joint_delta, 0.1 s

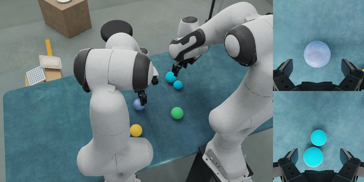R joints -1 -3 2 -148 0 145 107, 442 -236 144, 0 0 -100, -49 87 0, 76. L joints -10 7 -20 -147 5 153 11, 385 19 89, 0 0 -100, -100 1 0, 85. Camera -383 308 1180, 59 -21 -78, -34 -94 0

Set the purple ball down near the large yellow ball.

R500500500500500500500499 L494528511502526524481500
